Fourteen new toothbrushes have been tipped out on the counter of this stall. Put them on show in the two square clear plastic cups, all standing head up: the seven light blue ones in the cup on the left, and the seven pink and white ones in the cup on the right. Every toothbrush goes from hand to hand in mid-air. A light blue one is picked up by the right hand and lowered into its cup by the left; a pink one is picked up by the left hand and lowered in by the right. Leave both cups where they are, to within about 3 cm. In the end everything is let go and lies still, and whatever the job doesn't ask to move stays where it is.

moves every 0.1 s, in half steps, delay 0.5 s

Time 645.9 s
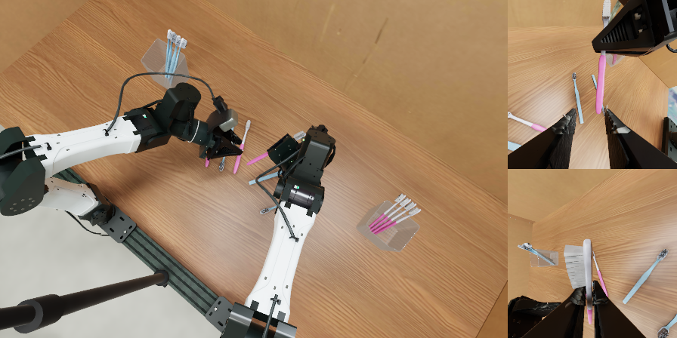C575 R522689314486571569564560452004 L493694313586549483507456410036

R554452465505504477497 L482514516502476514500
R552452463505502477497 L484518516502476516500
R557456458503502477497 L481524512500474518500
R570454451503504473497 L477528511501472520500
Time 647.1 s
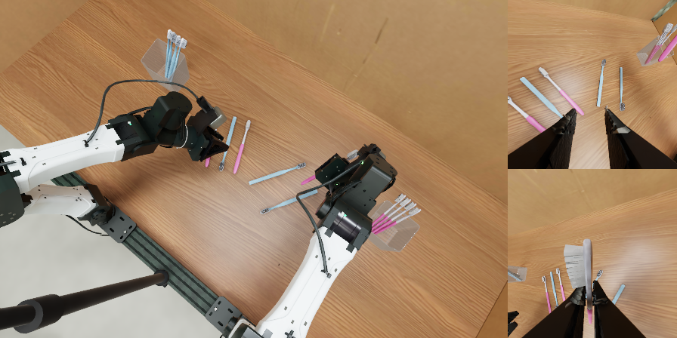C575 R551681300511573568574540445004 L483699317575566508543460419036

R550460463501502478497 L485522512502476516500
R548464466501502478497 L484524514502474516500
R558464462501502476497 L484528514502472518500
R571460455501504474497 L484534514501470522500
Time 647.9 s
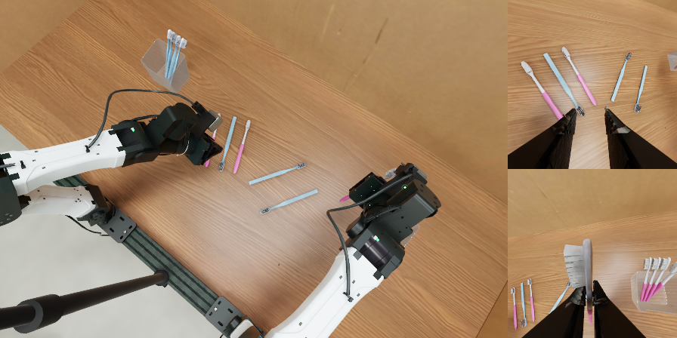C575 R572675287530570565577523440004 L477706318559578521566468432036

R577498454497506476497 L492530519503468520500
R573516456495504476497 L493528521505466520500
R563536456493504481497 L499524522507466519500
R537580461491502493497 L501520522506468517500
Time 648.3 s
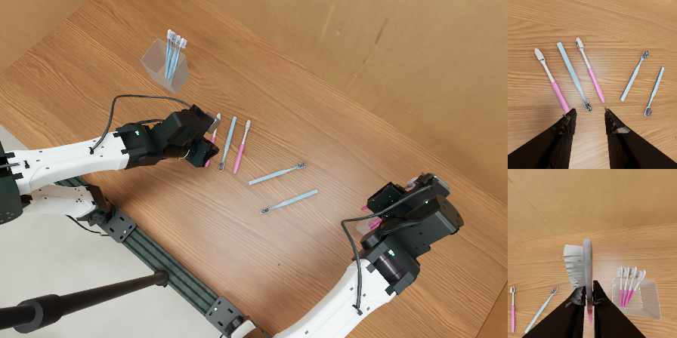C575 R581672282538566564577516438004 L474710318551583525575472440036

R518608469490500501497 L503520524506468517500
R505620477491500507497 L505520522506468517500
R498592482493500509497 L508512519507476511500
R492588485495500509497 L510510519509478509500
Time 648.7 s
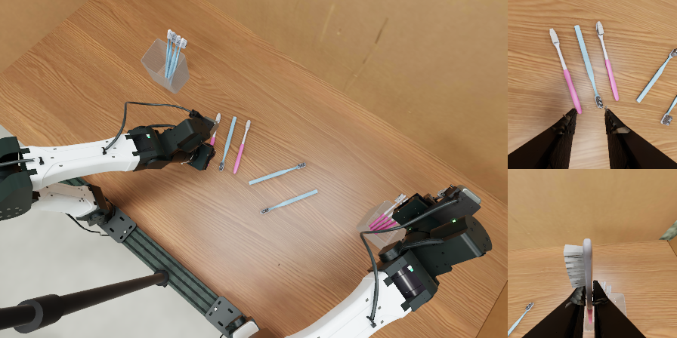C575 R596667275552557564576503435004 L470718318535589529586482453036

R490590487497498504497 L508512517507478511500
R488606485497498506497 L510518517508476513500
R486610484495500511497 L510522515508480513500
R484598486495500511497 L512520515509484509500
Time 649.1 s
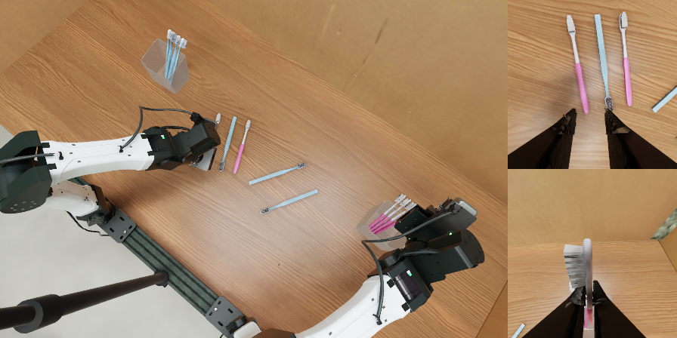C575 R600679272554557562575500434004 L469722318523592532593490463036

R484578488497498510497 L512518515509486507500
R484562488497498508497 L512512515509490505500
R484556488497498508497 L514512514509492505500
R485552490497498508497 L514510512508496503500
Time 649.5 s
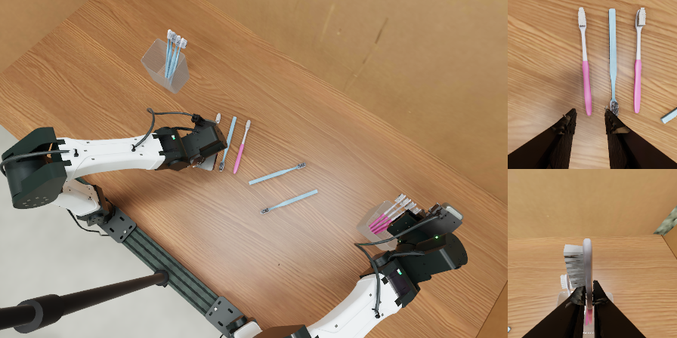C575 R601690271555556561575498434004 L468725319514593533596496473036

R485550490499498508497 L516510512508498503500
R485548490499498508497 L516510512508498501500
R485546490499498508497 L514512512508498503500
R483546492499498508497 L511514511508500503500
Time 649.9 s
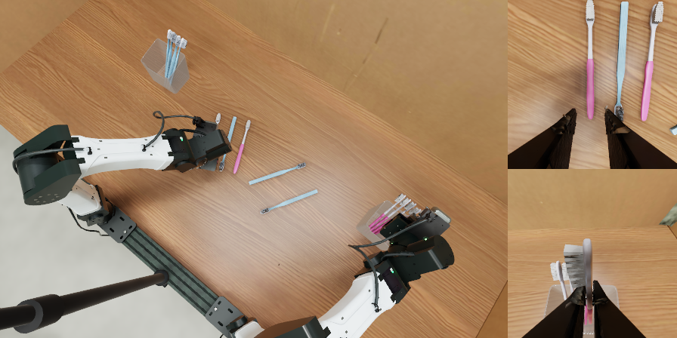C575 R601699271555557561575499434004 L468728319508594534598499479036

R483546490499498508497 L509516511506500503500
R483540490497498508497 L507514509506500503500
R483536492497498508497 L505514507507500505500
R483528494499498508497 L503512506507500507500
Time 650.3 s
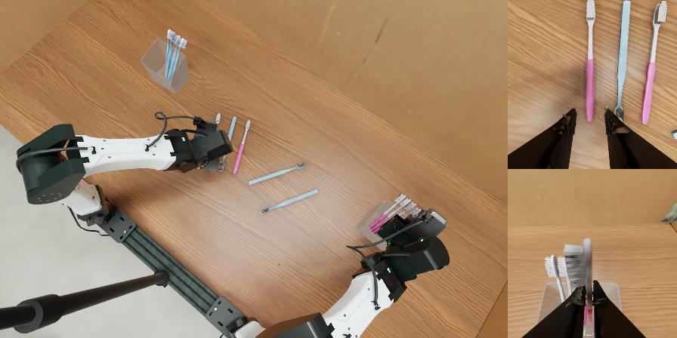C575 R601703270555557561575498434004 L468729319508594534598499480036

R481528494499500510497 L501514506507500507500
R481528494499500510497 L503512506507500507500
R483528494499500510497 L503512506507500505500
R483528492499500510497 L503512506507500505500
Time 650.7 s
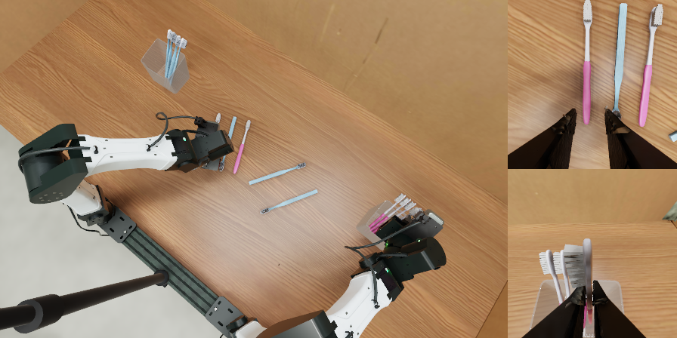C575 R601705270555557561575498434004 L469729320510593535598498480036

R483528494499498508497 L501512506505500505500
R483528494499498508497 L501512506505500507500
R481528494499500510497 L501512506505500505500
R481528494499500510497 L503512506505500505500
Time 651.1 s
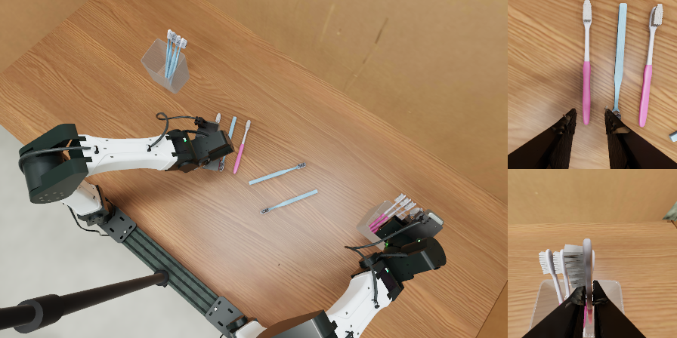C575 R601705270555557561575498434004 L469729320509593535598498480036

R483526494499500510497 L501512506505500505500
R483526492499500508497 L501512506505500505500
R483526494499498508497 L501512506505500505500
R483528494499500510497 L501512506505500507500
R483526494499500510497 L501512506505500507500
R483526494499500508497 L503508506507500505500
R483526494499498508497 L505504507506500503500
R483526492499500510497 L505504505506500503500
R481526494499500510497 L505504505
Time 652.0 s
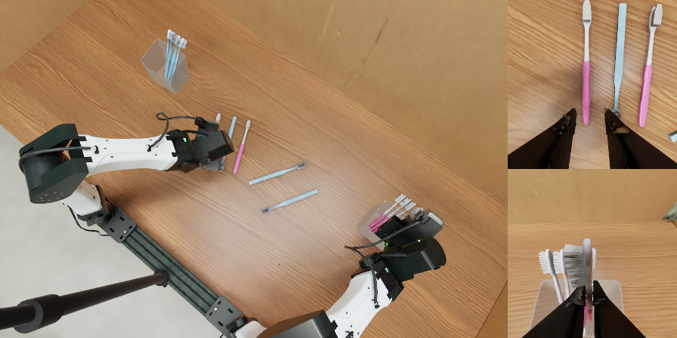C575 R601705270555558561575498434004 L469730320509593535598498480036

R483526494499500508497 L505504505
R483526494499500508497 L505504505
R483526492499500510497 L505504505
R483526492499500510497 L505502505
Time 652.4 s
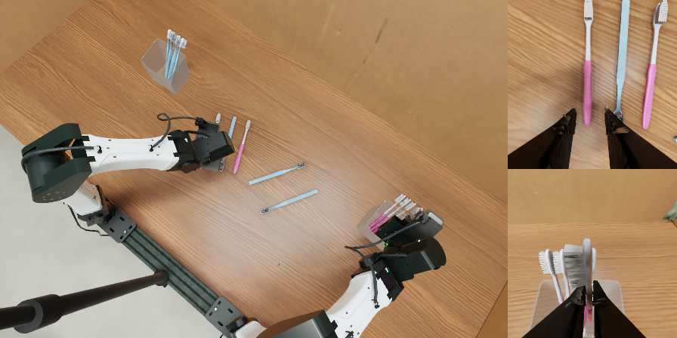C575 R601705270555558561575498434004 L469730320508593535598499480036

R483526494499500508497 L505498505
R483526494499500508497 L507496505
R483526494499500510497 L506496503
R483528492499500510497 L506496503
R483526492499500508497 L506496503
R483526494499500508497 L504504514
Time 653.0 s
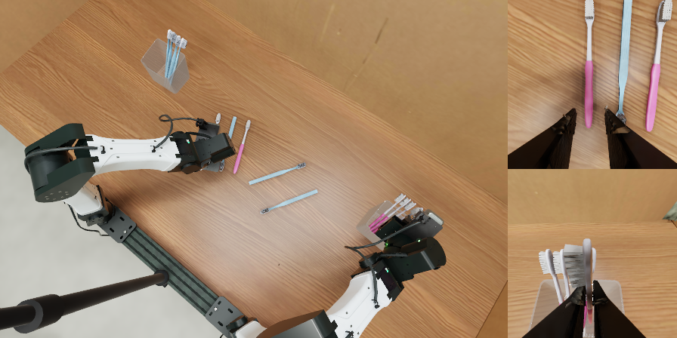C575 R601705270555558561575498434004 L469731320506593537598502480036

R481528494499500510497 L497512527
R483528492499500510497 L494520531
R483526492499500508497 L488526530
R483526494499498508497 L485528522497502506500
R481526494499500510497 L485522512495504507500
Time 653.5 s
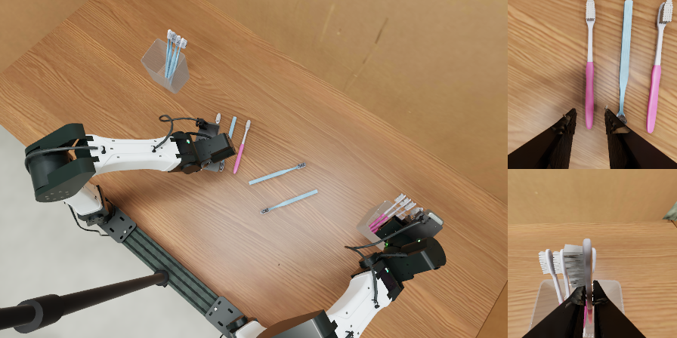C575 R601705270555558561575498434004 L469731321506592538598502480036

R483526494499500510497 L487520506495504505500
R483526494499500508497 L492520503
R483526494499500508497 L490524501
R483528492499500510497 L486528498494502503500
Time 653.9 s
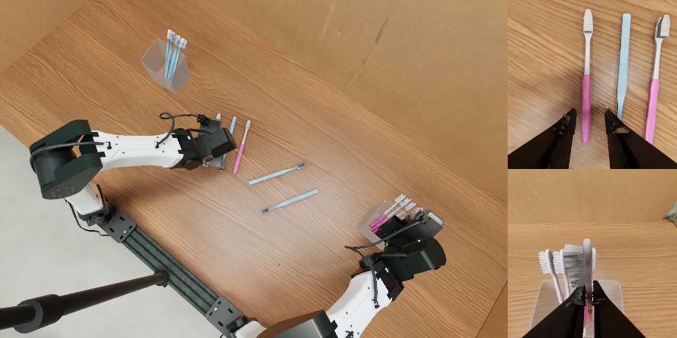C575 R601705270555558561575498434004 L470733325508592539598500481036

R483526492499500510497 L483528496494502503500
R483526494499500508497 L481528494495502505500
R483526494499500508497 L481524496495502505500
R483526494499500510497 L481518496495502505500
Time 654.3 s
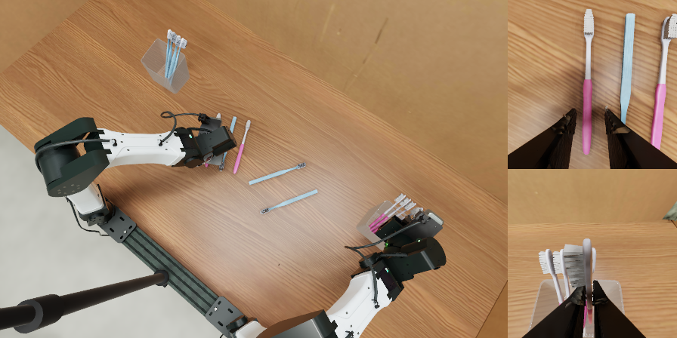C575 R601705270555558561575498434004 L470736326508591540598500480036

R483528492499500510497 L483514496495502505500
R483526492499500508497 L483514496495502505500
R483526494499500508497 L483514496495502505500
R483526494499500510497 L483514496495502505500
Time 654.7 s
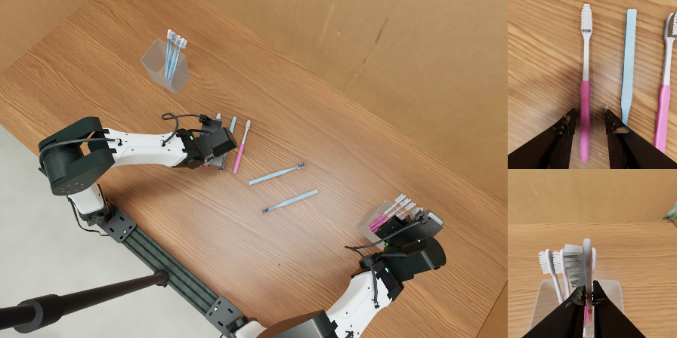C575 R601705270555558561575498434004 L471738327508591540598500480036

R483526494499500510497 L483514496495502505500
R483526494499500508497 L483512496495502505500
R483526494499500508497 L485512496494502503500
R483526492499500510497 L485512496494500503500
R483526492499500510497 L485512496494500503500
R483526494499500508497 L485512494494500503500
R483526494499500508497 L485512494494500503500
R483526494499500510497 L485512494494500503500
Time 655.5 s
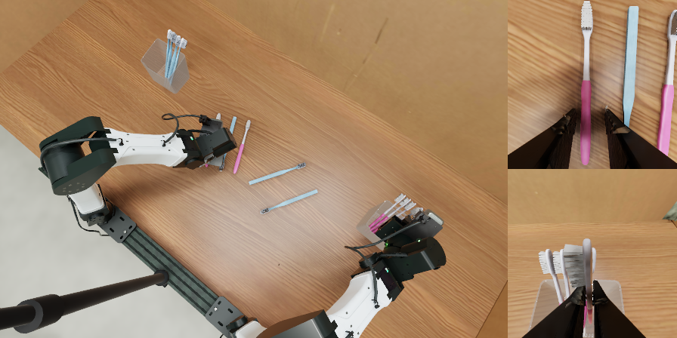C575 R601705270555558561575498434004 L470738327508591540598500480036

R483526492499500510497 L485512494494500503500
R483526492499500508497 L485512494494500503500
R483526494499498508497 L485512494494500503500
R481528494499500510497 L485512494494500503500
R481526494499500510497 L485512494494500503500
R483526494499500510497 L485512494494500503500
R483526494499500508497 L485512494494500503500
R483526492499500508497 L485512494494500503500
R483526492499500508497 L485512494494500503500
R483526492499500510497 L485512494494500503500
R483526494499500510497 L485512494494500503500
R479532493499500508497 L485510494494500503465
R475538491499500508497 L485506494494500503465
R472542489499500510497 L487506494494500503489
R472542489499500510497 L489506491492500503490
R477534493501500508521 L489506491492500503490
R479530493501500508521 L491504491494500503490
